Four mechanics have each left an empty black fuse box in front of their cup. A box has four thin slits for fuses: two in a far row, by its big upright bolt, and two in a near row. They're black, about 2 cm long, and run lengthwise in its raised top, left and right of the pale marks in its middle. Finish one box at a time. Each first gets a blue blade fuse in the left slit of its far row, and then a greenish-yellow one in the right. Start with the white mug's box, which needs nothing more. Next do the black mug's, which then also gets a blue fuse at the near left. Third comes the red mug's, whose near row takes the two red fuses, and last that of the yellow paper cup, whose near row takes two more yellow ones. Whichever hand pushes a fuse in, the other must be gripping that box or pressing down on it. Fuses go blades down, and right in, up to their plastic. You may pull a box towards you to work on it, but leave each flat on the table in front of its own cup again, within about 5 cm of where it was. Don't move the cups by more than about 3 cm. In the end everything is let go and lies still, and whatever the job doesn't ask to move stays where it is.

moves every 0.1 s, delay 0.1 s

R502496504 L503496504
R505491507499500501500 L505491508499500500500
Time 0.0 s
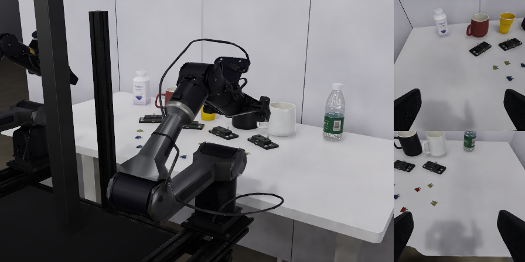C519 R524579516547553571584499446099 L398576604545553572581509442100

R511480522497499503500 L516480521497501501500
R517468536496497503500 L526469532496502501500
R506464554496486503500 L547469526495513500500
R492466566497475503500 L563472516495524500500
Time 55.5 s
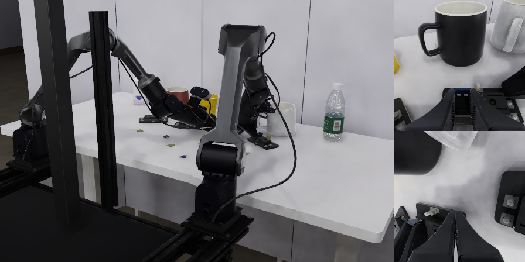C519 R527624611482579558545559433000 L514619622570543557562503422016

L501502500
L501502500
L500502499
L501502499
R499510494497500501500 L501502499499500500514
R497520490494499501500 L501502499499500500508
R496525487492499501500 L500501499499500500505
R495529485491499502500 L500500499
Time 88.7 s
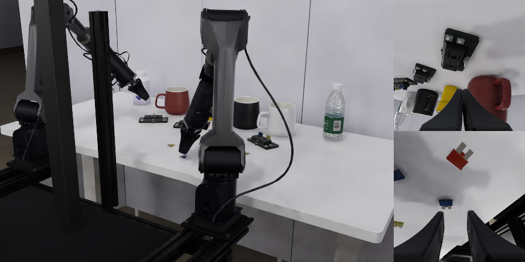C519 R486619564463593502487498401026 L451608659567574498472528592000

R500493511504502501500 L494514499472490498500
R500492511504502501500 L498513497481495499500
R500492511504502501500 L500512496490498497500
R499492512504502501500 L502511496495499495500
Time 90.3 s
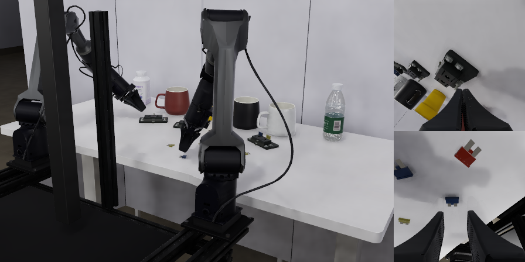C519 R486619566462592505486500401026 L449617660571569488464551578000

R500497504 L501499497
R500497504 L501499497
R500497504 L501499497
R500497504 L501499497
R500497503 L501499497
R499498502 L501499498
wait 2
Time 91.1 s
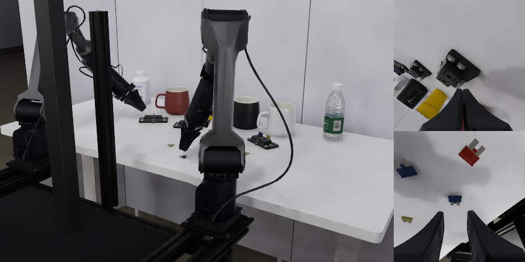C519 R486618567462592506485500401026 L449617659572568487465552578000

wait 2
R499505501
R498511502499501501500
R498515501
R499517499
R501517495498499499500
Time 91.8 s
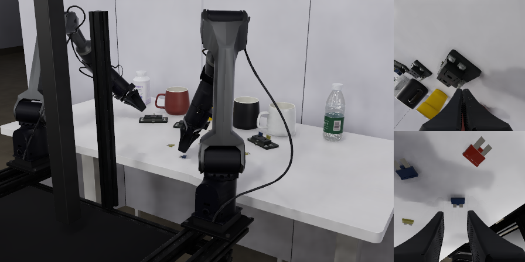C519 R485621568461592507485501401026 L449617659572568487465552578000

R502518490496499498500
R501512492497499499500
R500506494
R500504495
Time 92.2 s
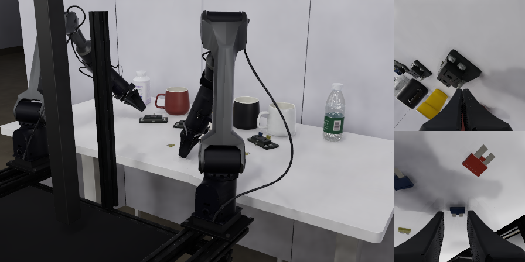C519 R485623568462592506485500401026 L449617659572568487465552578000

R500504495
R500504496
R500504495
R500504495
R500504496
R500504495
R500504495
R500504496
R500504495
R500504496
R500504496
R500504495
R501506496 L500505499
R501508496 L500510499498499500500
R501508496498500499493 L500514499
R500506496498500500493 L499515500
R500505495498500500476 L499512501
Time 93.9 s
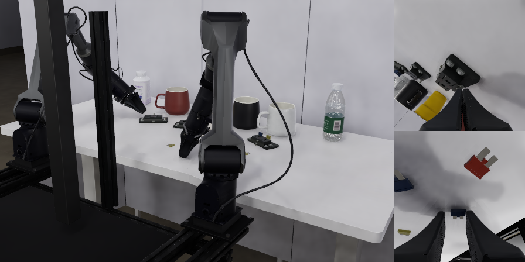C519 R486624568462592506485500401020 L450620659572567485465554576000

R500504495499500500479 L499510502
R500503496499500500484 L497510501500500502500
R500503496499500500484 L496511500
R500491497499500500484 L494514499500500504500
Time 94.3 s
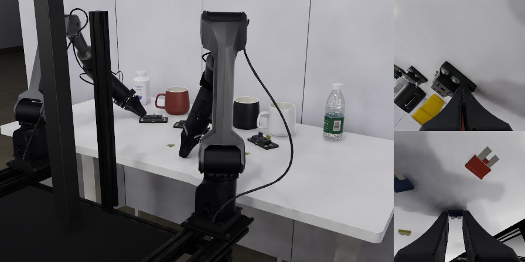C519 R485624568462592506485500401016 L450622659572567485465555576000

R499478498 L492518497499500505500
R497475506503499500490 L491522496499500506500
R494477511506497500490 L489526496498501507500
R486476527518489502490 L490525496498501507500
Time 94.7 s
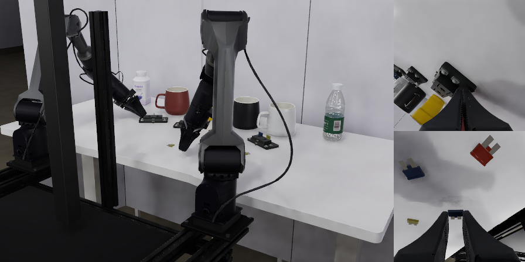C519 R485618571461592509484503401016 L450622659572567485465555576000

R480472542529483504490 L491524495498500507500
R478473548537478503490 L496510498500500503500
R479475549540478500490 L501497502502500500500
R481481544539479495490
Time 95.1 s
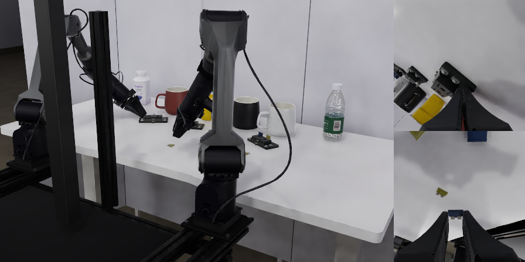C519 R479612584454583530503536407016 L450622659573567484465555576000

R482485541537481491490 L499501501
R483490539535481485490 L499502501
R484494538533482480490 L499502501
R483494541533481472490 L499502501
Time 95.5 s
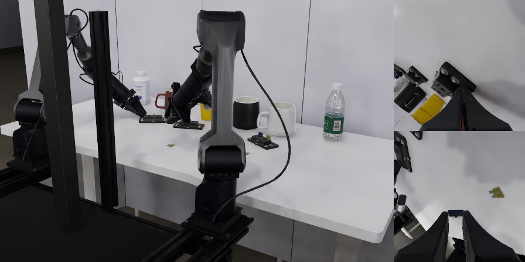C519 R473607598454572552528567432016 L450622659573567484466555576000

R482493545533481466490 L499501502
R482493548532482460490 L499502501
R482494550531483458490 L499502501
R482496551529486455490 L499502502
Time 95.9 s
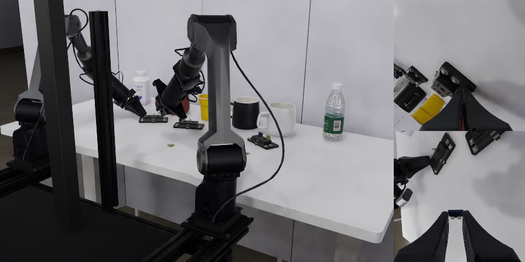C519 R468606614469565569566567466016 L450622659573567484466555576000

R481496552528487453490 L499502502
R481498553524490453490 L499502502
R481500552521494455490 L499501501
R482501551516497460490 L498502502
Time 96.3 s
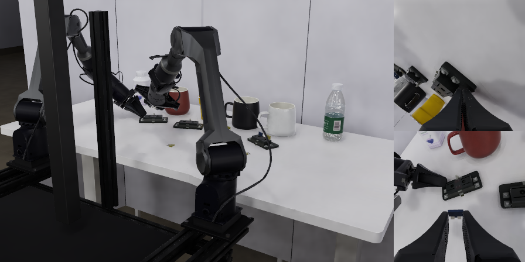C519 R461606633489554583595531493016 L450622659573567484465555576000

R482503549512500466490 L498502502
R485505541508501477490 L498501502
R488506533506502486490 L499501501
R492505523504501493490 L499502501
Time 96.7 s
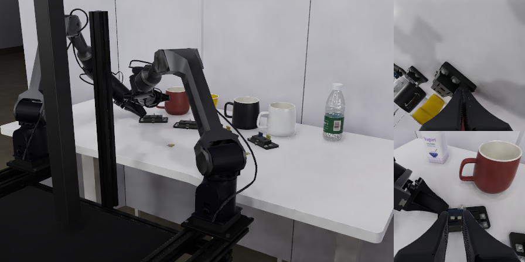C519 R456608648503545589600502495016 L450622659573567484465555576000

R493503515503501497490 L499502501
R496504510503499498490 L498504501
R498505507504498499490 L497506501501500502500
R499507505504497499490 L497505501
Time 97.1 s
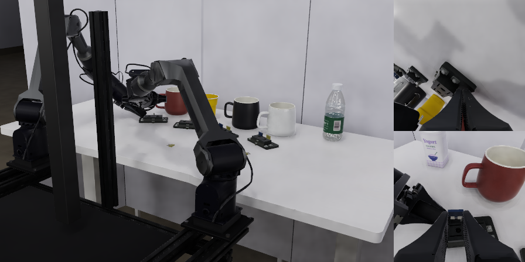C519 R455610652505543590600500495016 L450622659573567484466555576000

R499507505504496500490 L497505500
R499506503502497499490 L497505500
R500506501 L498505500
R500505500 L497505500
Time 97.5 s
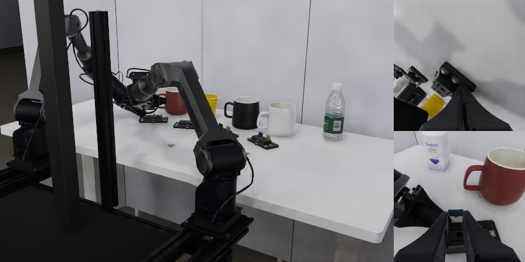C519 R455611654503539592600501496016 L450622659573567484466555576000

R499503499 L497505500
R499502499 L497505500
R499502499 L497505500
R499502499 L498505500
R499502499 L498505500
R499502499 L498504499
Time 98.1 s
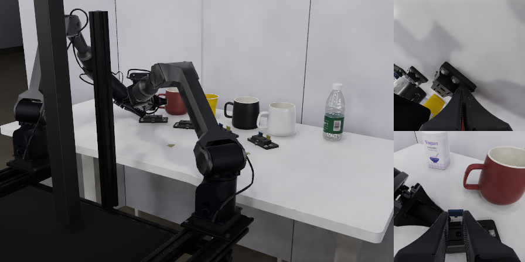C519 R455612654503539592600500497016 L450622659573567484466555576000

L498504499
L498504499
L498504499
L498504499
L498504499
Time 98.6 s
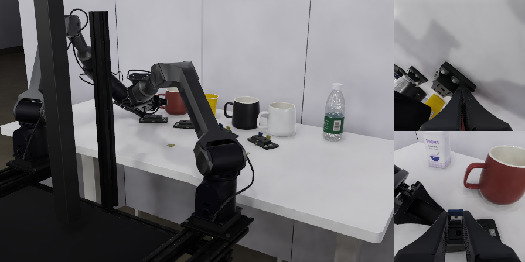C519 R455612653503540592600499497016 L449622659573567484466555576000

L498504499
L499503500
L499503500
L499503500
L499503500
L499503500
L499503500
L499503500
L499503500
L499502500
L499502500
R500509500499498500490 L500501500
R500517500498496500490 L500500501
R500519500498497500490
R501518500
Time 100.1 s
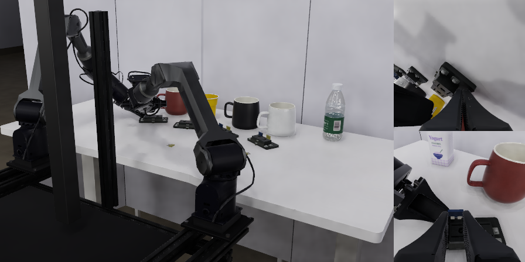C519 R454615653499540591600500501016 L449622659573567485466555576000

R502512501
R502507501
R500504500
R500503500
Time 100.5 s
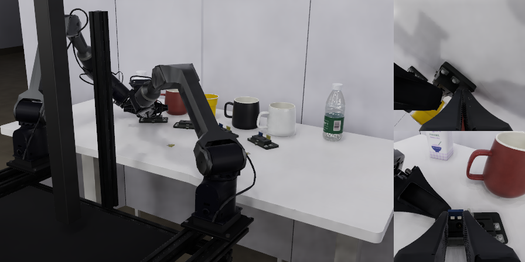C519 R455617653499541591600500501016 L449622659573567485465555576000

R500503500
R500503500
R500503500
R500503500
R500503500
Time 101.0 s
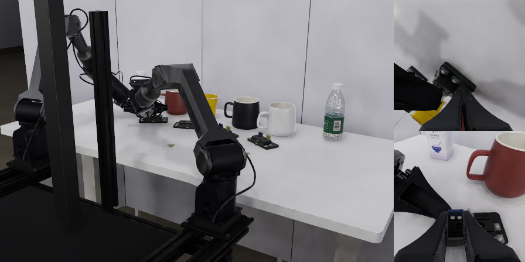C519 R455617653499541591600500501016 L449622659572567485465555576000

R500503500
R500502500
hold
hold
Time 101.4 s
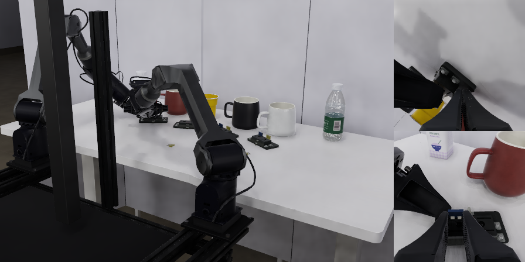C519 R455618653499542591600500501016 L449622659572567484465555576000

hold
R500503501 L496510498499500502500
R500505502 L493520495498501504500
R500505502 L490525494498501506500
R500502502502500500490 L488530493497501507500
R500503502 L489529493497501507500
R500503502 L489528493497501507500
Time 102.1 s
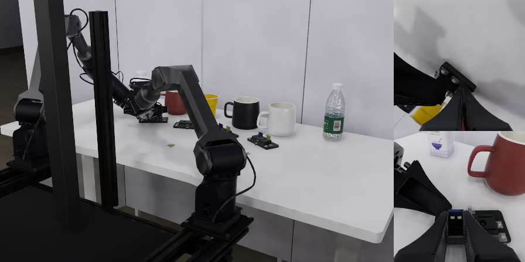C519 R454619654499541591600500502016 L449622659572568484465555576000

R501503502 L489528494497501506500
R502504502501500500490 L489528494497501506500
R502504502 L489528494497500506500
R502504501 L489527494497500506500
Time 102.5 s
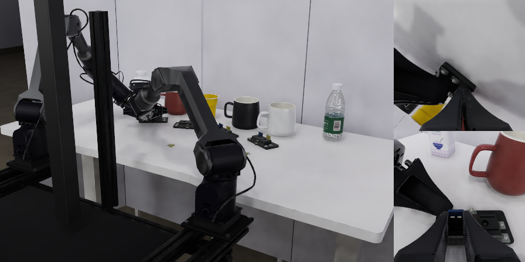C519 R454620654498540592600500502016 L449622659572568484466554576000

R502503500 L489528494497500506500
R502504500 L490527494497500506500
R502504500 L496511498499500502500
R502504500 L502494503501499498500
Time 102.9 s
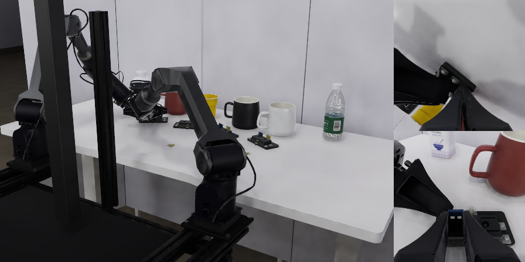C519 R454620654498539592600500502016 L449622659572568484466554576000

R502504500 L501497502
R502504500
R502504500
R502504500
R502504500
R502504500
R502503500
R502503500
R502503500
R502503500
R502503500
R502503500
R502503500
R501503500
R501503499
R500503499
R501503500
R501503499499500499514 L496510497499500502500
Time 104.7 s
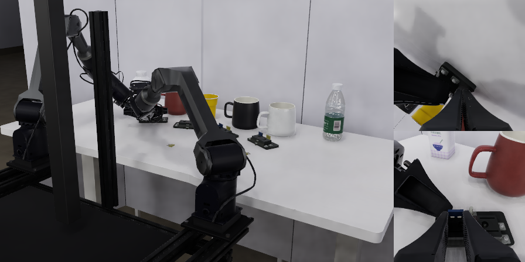C519 R454620654498539592600500502016 L449622659572568484466554576000

R501503499499501499507 L492520495498500504500
R500502499 L490525494497500505500
R499498499 L488531492496500507500
R500490497 L489529493497500507500
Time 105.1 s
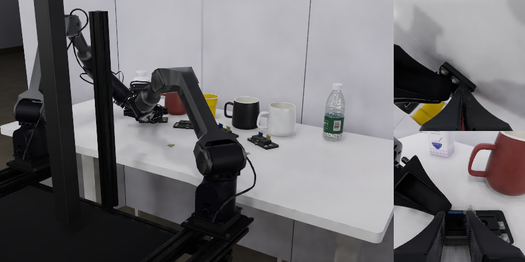C519 R454620654499540592600499502023 L449622659572568484466554577000

R500483496 L490527494497500506500
R500474494 L496511499499500502500
R500464493 L502494503501499498500
R503463490501500502500 L501497501
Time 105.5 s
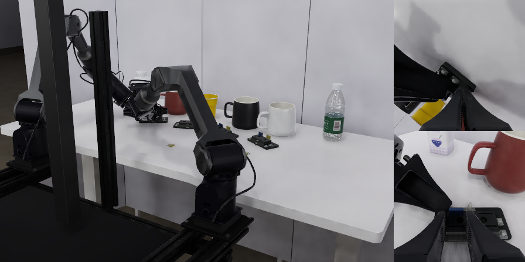C519 R455619652500542591600498501023 L450622659572568484466554577000

R504467486501499503500
R507473475496500515500
R509477466493500526500
R510479462488503538500
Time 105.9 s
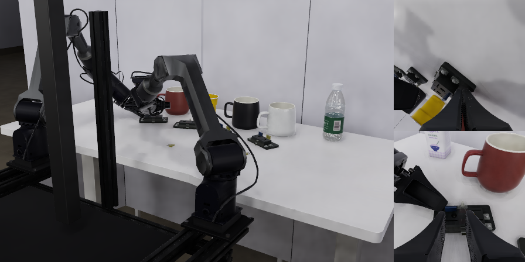C519 R457613645496547588600509500023 L450622659572568484466554577000

R512481462485507544500
R511484464482511547500
R509487464479513548500
R508490465477515547500
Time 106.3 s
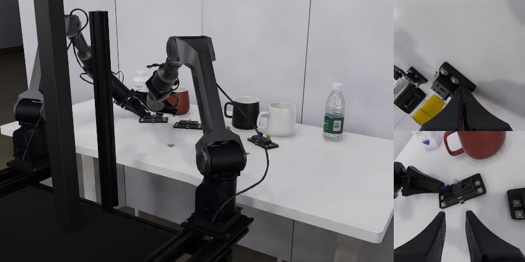C519 R462612632482558579582553480023 L450622659572568484466554577000

R507491465476516545500
R507492466474519544500
R507492466473520544500
R507493466470522541500
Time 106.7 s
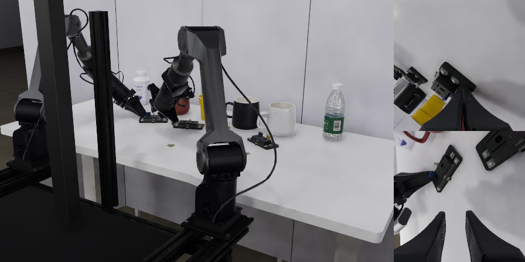C519 R465612621468567567542573447023 L450622659572568484466554577000

R508494465469522538500
R507495467469522532500
R507496468470521527500
R507497469470521520504
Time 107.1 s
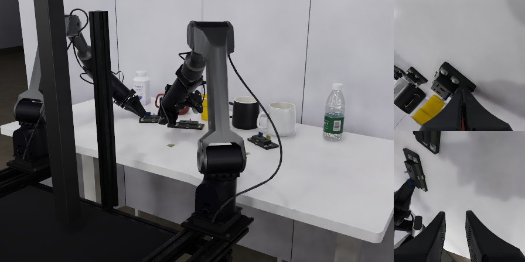C519 R468613611458574552497556418023 L450622659572568484466554577000

R507497468470522516500
R509498467470524512500
R510498466470525509500
R511499466473522505500
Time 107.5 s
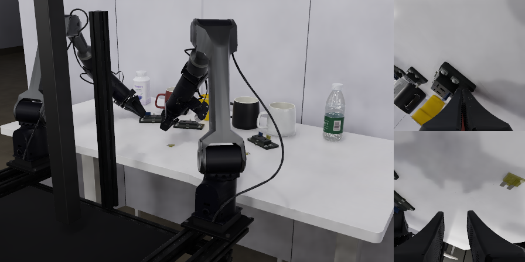C519 R472615601459583537466523409026 L450622659572568484466554577000

R512500466477520502500
R510499472485513500500
R508498477490507500500
R504500485495502501500
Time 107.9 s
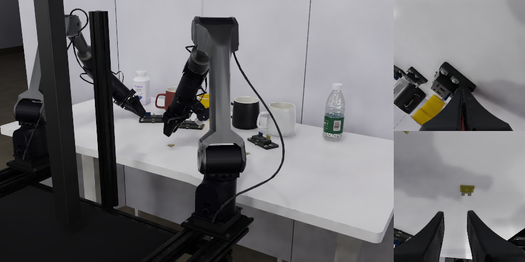C519 R475617593464590526450505413026 L450622659572568484466554577000

R501503491498500503500
R499503495500500503500
R498503497500499504500
R498501498
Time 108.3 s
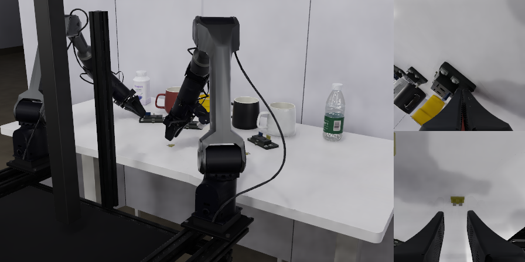C519 R476619590462590523450501413026 L450622659572568484466554577000

hold
R498498499
R498498499
R499498499
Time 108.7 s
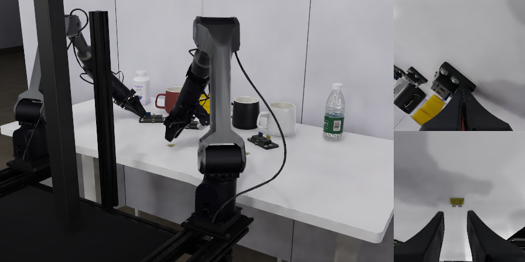C519 R476620590461589523451501413026 L450622659572568484466554577000

R498498499
R498498499
R498498499
R498497499
R498497499
R499497499
R499498499
R499498499
R498503498499501501500
R498508498
R498511498
R498511499
